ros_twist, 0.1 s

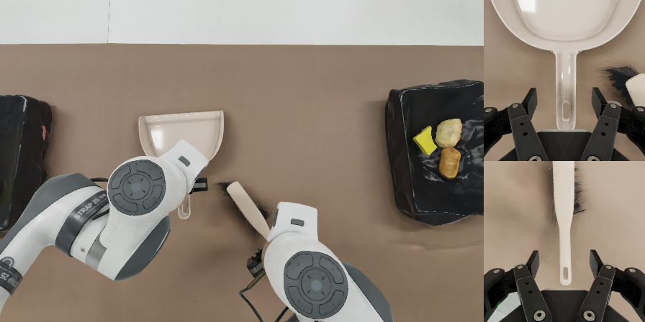R 399 -69 166, 0 -1 -100, 56 -83 0, 68. L 523 144 126, 4 1 -100, 7 -100 -1, 68. Camera 496 25 856, 12 -4 -99, -1 -100 3

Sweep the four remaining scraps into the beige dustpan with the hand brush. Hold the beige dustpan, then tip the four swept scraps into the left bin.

right_twist: {linear: {x: 0.000, y: 0.000, z: 0.000}, angular: {x: 0.00, y: 0.00, z: 0.00}}
right_gripper: {position: 0.068}
left_twist: {linear: {x: 0.002, y: 0.000, z: 0.048}, angular: {x: 0.00, y: 0.00, z: 0.00}}
left_gripper: {position: 0.068}
